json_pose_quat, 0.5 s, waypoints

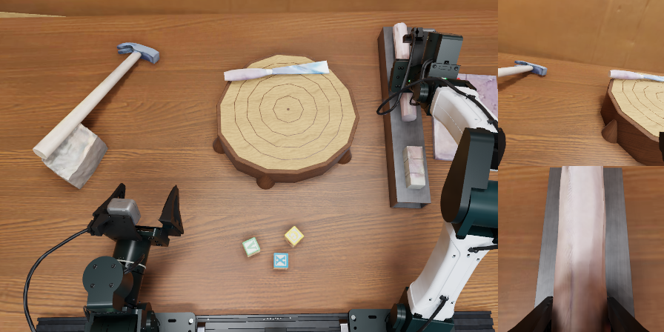R 549 -319 69, 68 -3 -74, -4 -100 1, 31. L 239 222 179, 98 -15 -11, -13 -97 19, 98. Camera 32 38 900, 33 0 -94, -2 -100 -1
{"right": {"position": [0.549, -0.319, 0.069], "rotation": [0.010, 0.931, -0.020, 0.363], "gripper": 0.031}, "left": {"position": [0.239, 0.222, 0.179], "rotation": [0.112, 0.744, 0.014, 0.659], "gripper": 0.098}}

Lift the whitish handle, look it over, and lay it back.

{"right": {"position": [0.545, -0.318, 0.147], "rotation": [0.008, 0.934, -0.020, 0.357], "gripper": 0.018}}
